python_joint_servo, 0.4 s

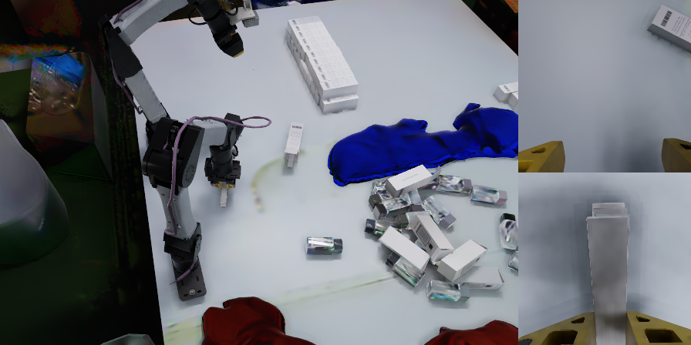R joints 53 93 51 -47 0 -18, 159 -3 33, 0 1 -100, 94 -34 0, 15. L joints 13 79 99 -85 5 11, 276 258 313, 44 0 -90, 1 -100 0, 50. Camera 38 -748 1086, 18 58 -80, 96 -29 0
right.servo_j([0.918, 1.630, 0.897, -0.823, -0.003, -0.306])
right.gripper.move(0.015)
left.servo_j([0.222, 1.374, 1.726, -1.479, 0.096, 0.193])
left.gripper.move(0.050)

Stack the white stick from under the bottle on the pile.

right.servo_j([0.923, 1.656, 0.898, -0.813, 0.003, -0.279])
right.gripper.move(0.011)
